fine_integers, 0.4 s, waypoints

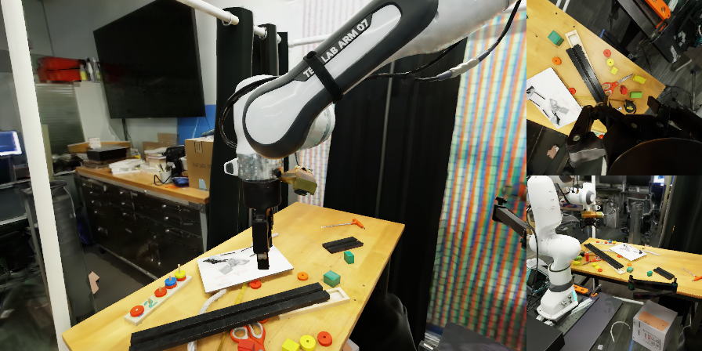R 464 157 250, -6 1 -100, -66 75 5, 83. Camera 118 473 539, 72 -65 -24, -68 -73 -3
46387,15721,25036,11010,-28839,-459,8315

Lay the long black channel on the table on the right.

57122,12510,11264,17225,-26212,-16,8315
